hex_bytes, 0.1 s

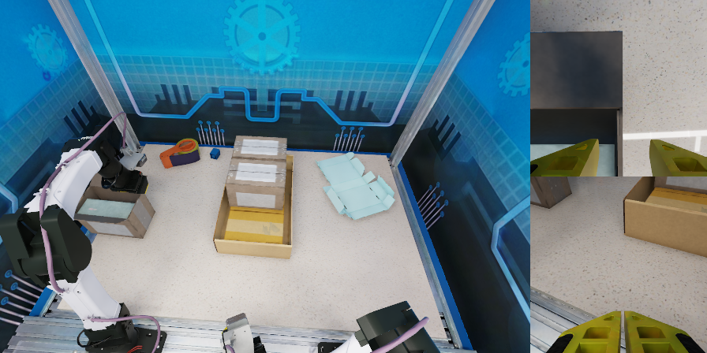R -70 680 116, -33 43 84, 94 4 35, 2. L -409 652 497, 4 97 25, 99 -1 -12, 32. Camera 818, 0 76 65, 100 0 0

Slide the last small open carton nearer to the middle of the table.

800800800800800800FD8804804803800800800A7B
